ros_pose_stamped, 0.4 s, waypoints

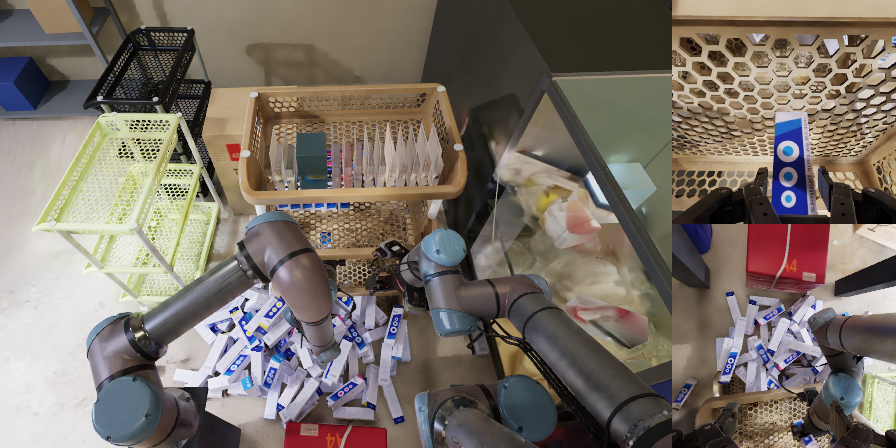R 284 -152 118, 12 25 -96, 0 97 25, 88. L 588 16 -198, 81 0 -59, -2 100 -2, 53. Camera -114 -22 1028, 56 0 -83, -1 -100 -1
right_pose: {position: {x: 0.2842, y: -0.1524, z: 0.1178}, orientation: {x: 0.006, y: 0.990, z: 0.127, w: 0.060}}
right_gripper: {position: 0.0876}
left_pose: {position: {x: 0.5877, y: 0.0163, z: -0.1977}, orientation: {x: -0.013, y: 0.891, z: -0.006, w: 0.454}}
left_gripper: {position: 0.0530}

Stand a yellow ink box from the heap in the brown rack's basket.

right_pose: {position: {x: 0.2843, y: -0.1523, z: 0.1181}, orientation: {x: 0.006, y: 0.990, z: 0.126, w: 0.059}}
left_pose: {position: {x: 0.4786, y: 0.0085, z: -0.1583}, orientation: {x: -0.013, y: 0.893, z: -0.005, w: 0.450}}
left_gripper: {position: 0.0641}
